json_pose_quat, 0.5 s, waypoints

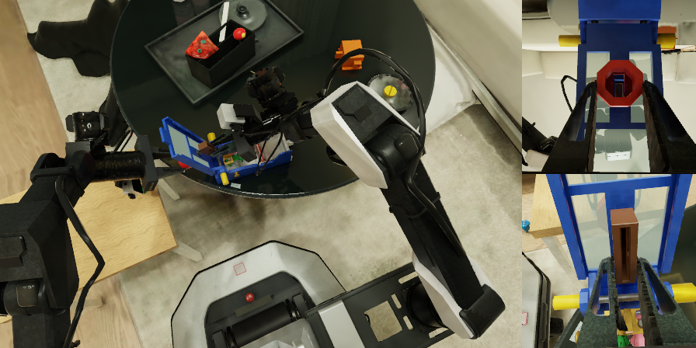R 460 -51 109, 8 93 -36, 99 -12 -7, 14. L 465 28 108, -7 -87 -49, 100 -8 0, 34. Camera 157 -33 742, 31 -13 -94, -39 -92 0
{"right": {"position": [0.460, -0.051, 0.109], "rotation": [0.398, -0.629, -0.533, -0.403], "gripper": 0.014}, "left": {"position": [0.465, 0.028, 0.108], "rotation": [0.341, 0.635, 0.586, -0.371], "gripper": 0.034}}

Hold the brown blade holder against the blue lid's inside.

{"right": {"position": [0.461, -0.045, 0.106], "rotation": [0.399, -0.630, -0.533, -0.400], "gripper": 0.000}, "left": {"position": [0.467, 0.030, 0.109], "rotation": [0.341, 0.634, 0.588, -0.370], "gripper": 0.021}}
